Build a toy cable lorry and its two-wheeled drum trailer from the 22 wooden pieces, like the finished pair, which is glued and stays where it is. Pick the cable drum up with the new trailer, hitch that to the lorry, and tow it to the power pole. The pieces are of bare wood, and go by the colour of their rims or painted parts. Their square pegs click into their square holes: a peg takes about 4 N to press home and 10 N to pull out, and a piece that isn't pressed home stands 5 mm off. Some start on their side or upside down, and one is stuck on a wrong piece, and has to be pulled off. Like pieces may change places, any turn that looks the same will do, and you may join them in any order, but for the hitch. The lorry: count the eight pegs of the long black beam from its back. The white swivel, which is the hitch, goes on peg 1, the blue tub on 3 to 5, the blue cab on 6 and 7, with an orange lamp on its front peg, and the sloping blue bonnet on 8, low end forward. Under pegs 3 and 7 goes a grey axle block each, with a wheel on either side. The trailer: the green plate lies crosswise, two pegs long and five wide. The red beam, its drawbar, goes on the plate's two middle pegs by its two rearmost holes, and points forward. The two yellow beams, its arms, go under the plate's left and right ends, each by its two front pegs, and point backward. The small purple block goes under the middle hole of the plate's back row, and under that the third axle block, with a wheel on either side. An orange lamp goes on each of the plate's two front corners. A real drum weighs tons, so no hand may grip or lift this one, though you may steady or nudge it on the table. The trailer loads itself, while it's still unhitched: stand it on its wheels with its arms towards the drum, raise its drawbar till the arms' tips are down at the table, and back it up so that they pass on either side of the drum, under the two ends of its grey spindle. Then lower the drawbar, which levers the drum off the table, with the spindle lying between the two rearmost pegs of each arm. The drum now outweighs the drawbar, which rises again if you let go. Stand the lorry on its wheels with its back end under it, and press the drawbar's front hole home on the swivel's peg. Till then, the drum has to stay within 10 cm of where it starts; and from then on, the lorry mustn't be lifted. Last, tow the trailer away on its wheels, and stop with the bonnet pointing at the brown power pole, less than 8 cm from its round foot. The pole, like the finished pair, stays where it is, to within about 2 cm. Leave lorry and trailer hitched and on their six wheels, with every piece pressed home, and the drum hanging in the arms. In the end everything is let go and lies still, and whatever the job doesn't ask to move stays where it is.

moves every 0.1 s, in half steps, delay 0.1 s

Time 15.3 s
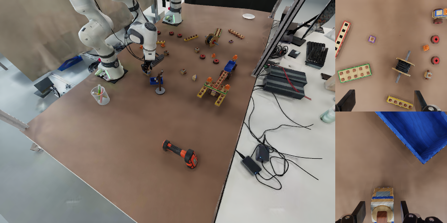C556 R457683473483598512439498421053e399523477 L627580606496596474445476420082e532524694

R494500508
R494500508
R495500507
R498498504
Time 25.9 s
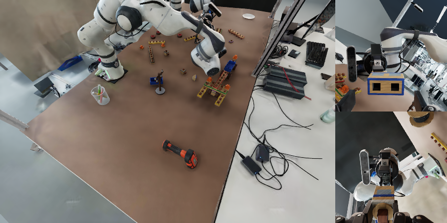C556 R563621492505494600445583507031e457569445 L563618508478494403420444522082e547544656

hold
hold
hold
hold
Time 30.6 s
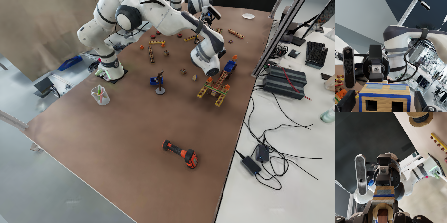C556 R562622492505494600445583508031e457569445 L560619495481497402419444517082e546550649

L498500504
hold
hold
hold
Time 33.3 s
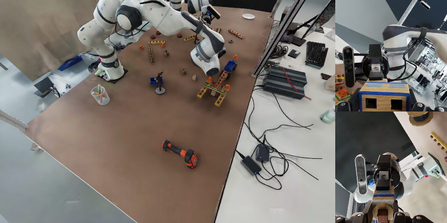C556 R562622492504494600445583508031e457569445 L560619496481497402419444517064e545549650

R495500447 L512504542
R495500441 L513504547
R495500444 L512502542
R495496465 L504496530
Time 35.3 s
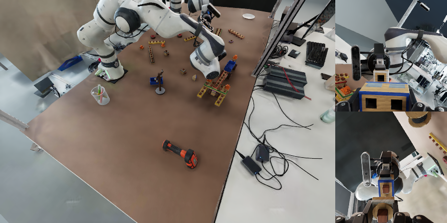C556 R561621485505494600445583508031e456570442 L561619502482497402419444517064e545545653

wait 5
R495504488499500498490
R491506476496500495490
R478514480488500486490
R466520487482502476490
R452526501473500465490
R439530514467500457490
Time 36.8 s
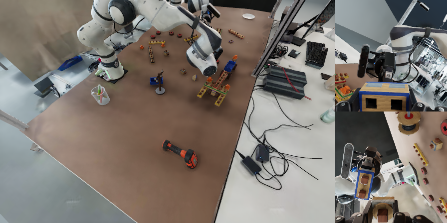C556 R552628484502512599467594490031e452561445 L561619502482497402419444517064e545545653

R417538528456496453490
R415538526457494452490
R414538525457492452490
R414540522459490454490
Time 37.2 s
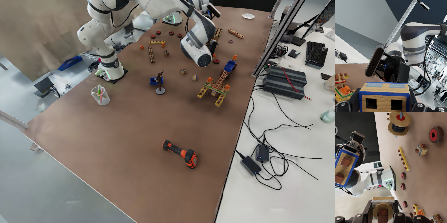C556 R542634489503531595490595469031e444548452 L561619502482497402419444517064e545545653

R413540521457486455490
R412538519457484455490
R412538519457482455490
R413536518457480455490
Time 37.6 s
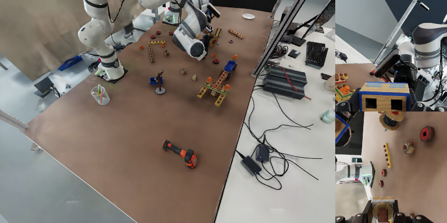C556 R534639492503545589509589455031e437540457 L561619502482497402419444517064e545545653

R413536518458478457490
R412536516458476457490
R412536516460474458490
R412536516458472459490
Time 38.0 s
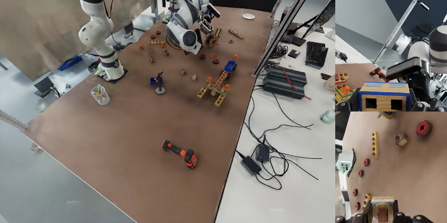C556 R525644495503560580530576442031e428534463 L561619502482497402419444517064e545545653

R412534516457470461490
R411534515458468462490
R412532513459466464490
R412534511459464464490
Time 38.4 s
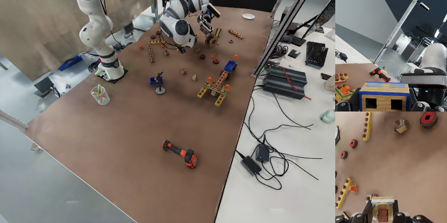C556 R516650499503573568549558435031e420529469 L561619502482497402419444517064e545545653

R414534509459462467490
R413534508459462467490
R416534508459460469490
R414532507459460469490
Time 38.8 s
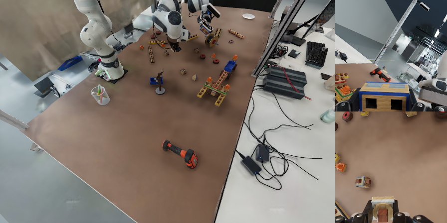C556 R507655502502584554567539437031e411526474 L561619502482497402419444517064e545545653

R416532505458458472490
R417532504460456474490
R419532503461456475490
R420530501461454478490
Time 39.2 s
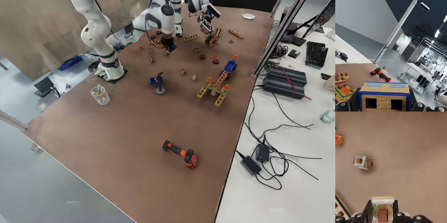C556 R496661507502593536583519448031e404524478 L561619502482497402419444517064e545546653

R422530500462454480490
R423530502462454482490
R426530502463456484490
R426530502462458485490
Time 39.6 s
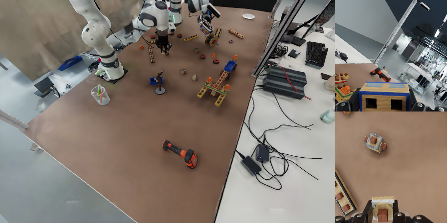C556 R487665509501598522593507465031e400524481 L561619502482497402419444517064e545546653

R429528502463458487490
R429528502463458490490
R430526501464458491490
R432526500464458491490
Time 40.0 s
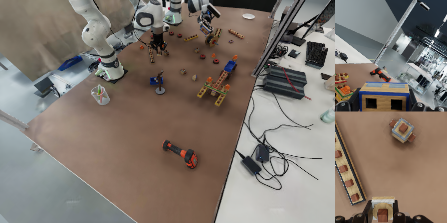C556 R477671512500600504599500486031e397524483 L561619502482497402419444517064e545546653

R436526496466460494490
R445522491469464494490
R460516484476474496490
R468516480482480500490
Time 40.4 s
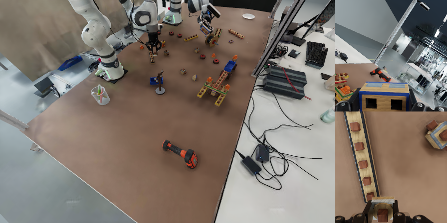C556 R468674516502599489600498506031e395524486 L561619502482497402419444517064e545546653

R474518478484484500490
R475520479486486502490
R477518482488490502490
R482520484493494504490
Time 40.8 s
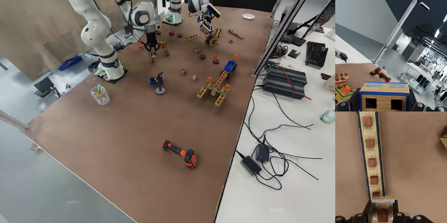C556 R465677515504598481599499515031e396524487 L561619502482497402419444517064e545546653

R486522483494496502490
R489524483
R491526486
R494520492
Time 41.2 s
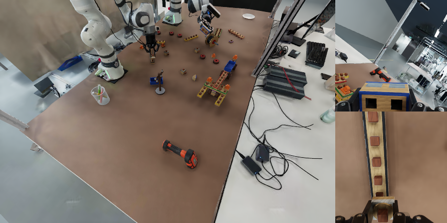C556 R464679514504598479599499517031e399524487 L561619502482497402419444517064e545546653

R496514495
R499508498
R499506498
R499504498
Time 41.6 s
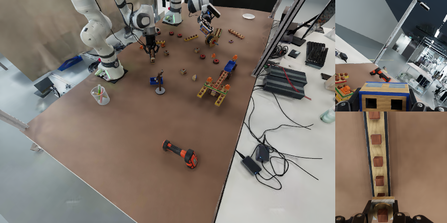C556 R464680514503598478599501516031e401525486 L561619502482497402419444517064e545546653

R499504498
R497504497
R497504497
R496504495
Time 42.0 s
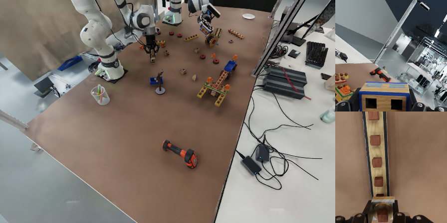C556 R464680514503598479599500517031e402525486 L561619502482497402419444517064e545546653

R496504495
R496502495
hold
hold
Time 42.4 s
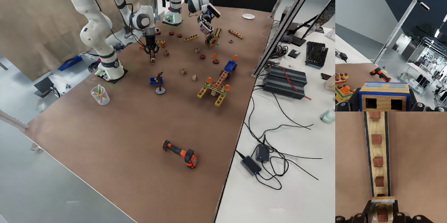C556 R463681513504598479599500517031e402525486 L561619502482497402419444517064e545546653

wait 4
R497500497
R492502496
R492504496
R493506495
R497504497
R499504498
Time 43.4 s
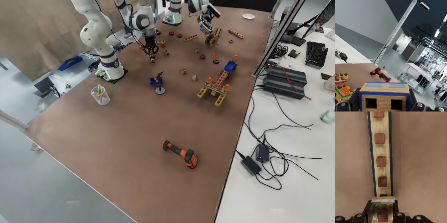C556 R462682513503598479598500517031e402525486 L561619502482497402419444517064e545546653

R499504498
R500504500
R498506501
R498506501
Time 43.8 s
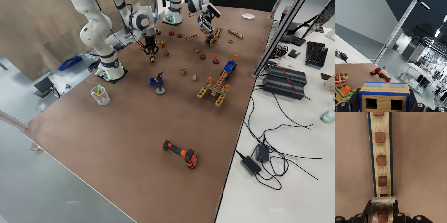C556 R463682513504598479598500517031e402525486 L561619502482497402419444517064e545546653

R498506501
R498506501
R498504501
hold
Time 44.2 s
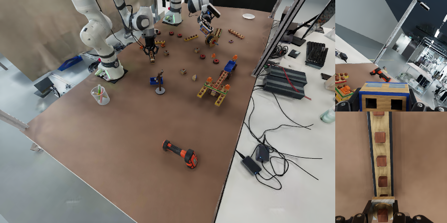C556 R462683513504598479599500517031e403525486 L561619502482497402419444517064e545546653

hold
R501500502
hold
hold
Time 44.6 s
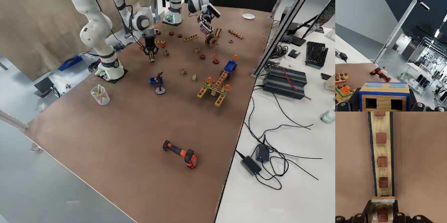C556 R462683513504598479599500517031e404525486 L561619502482497402419444517064e545546653

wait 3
R504498502
R504500502
hold
hold
R500502500
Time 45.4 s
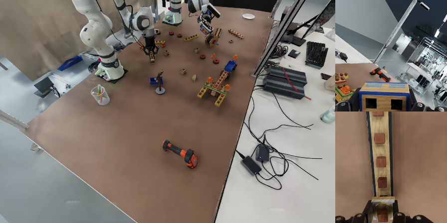C556 R462683513504598479599500517031e404525486 L561619502482497402419444517064e545546653

hold
R500502500
R500502500
hold
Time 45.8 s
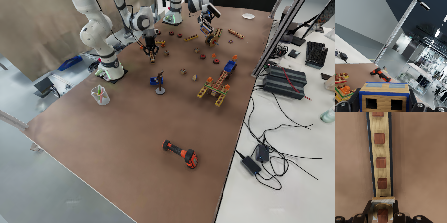C556 R462683513504598479599500517031e404525485 L561619502482497402419444517064e545546653

R500502500
hold
R499502498
R499502498
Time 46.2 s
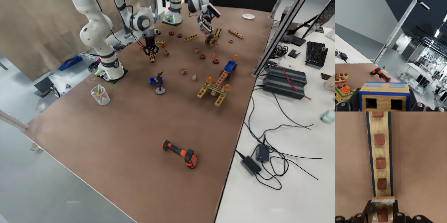C556 R462683513504598479599500517031e405525485 L561619502482497402419444517064e545546653

R499502498
R500504500
hold
R500504500
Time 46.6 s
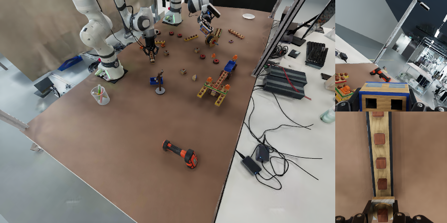C556 R462684513504598479599500517031e405525485 L561619502482497402419444517064e545546653

R500504500
R500506500
R500506500
R500506500
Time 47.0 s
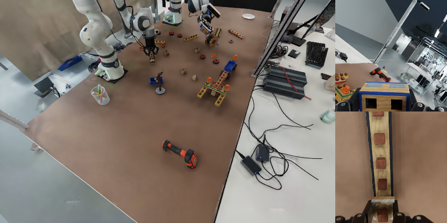C556 R462684513504598478598499517031e406525485 L561619502482497402419444517064e545546653

R500506500
R500506500
R500506500
R500506500
R500506500
R500506500
R497504500
R496502498
R493502498
R493502498
R490502498
R489502496
R489502496
R489502496
R489504496
R489504496
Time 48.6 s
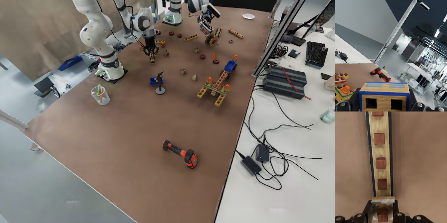C556 R462684513505597478599499517031e406525485 L561619502482497402419444517064e545546653

R494504499
R501504502
R504502502
R504502502
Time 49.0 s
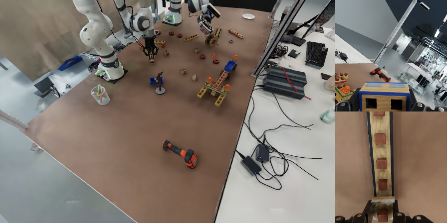C556 R461685513503598479599500516031e406525485 L561619502482497402419444517064e545546653

R507500502
R507500502
R507500502
R507500502
R507500502
R507500502
R506500501
R506500501
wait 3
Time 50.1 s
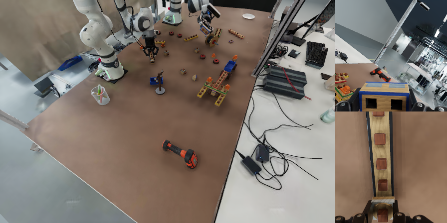C556 R462685513504598479599500517031e407525485 L561619502482497402419444517064e545546653

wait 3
R499502498
R499504498
R499506498
R498508501
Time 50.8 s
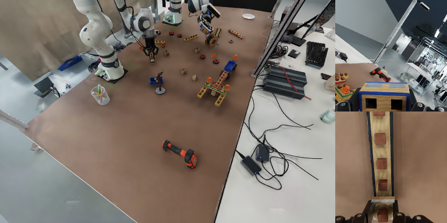C556 R462685513504598479598500518031e407525484 L561619502482497402419444517064e545546653

R498508501
R500508503
R495510504
R491514502501506502490
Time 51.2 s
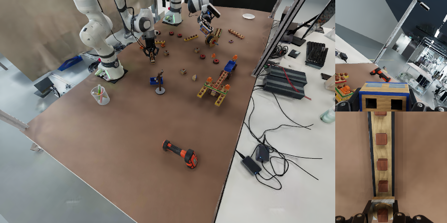C556 R463685512504598479598500520031e409526484 L561619502482497402419444517064e545546653

R487516503503506503490
R484518503503506503490
R481522503502506506490
R478524502502506506490
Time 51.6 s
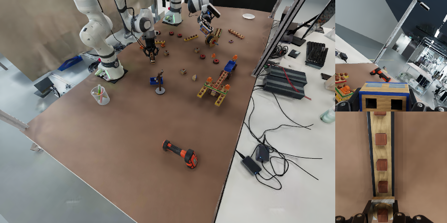C556 R463686512504598478598500520031e410526484 L561619502482497402419444517064e545546653

R478524502502506506490
R478520502502506506490
R500500500500500500490
hold
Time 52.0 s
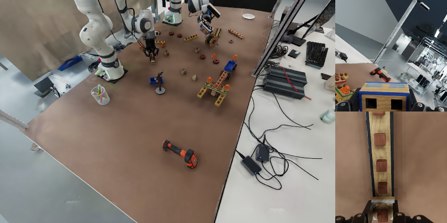C556 R463687512504598479598500520031e411526483 L561619502482497402419444517064e545546653

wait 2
R498500501500504500490
R498500504502506499490
R497496505502506499490
R497492505502506499490
R497488505502506499490
R498486504
R498486504
R498486501
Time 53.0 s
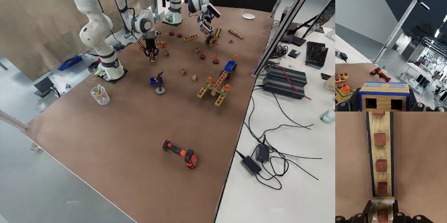C556 R462686513503598480598501518031e411526483 L561619502482497402419444517064e545546653

R498486501
R497488500
R497488500
R496490501
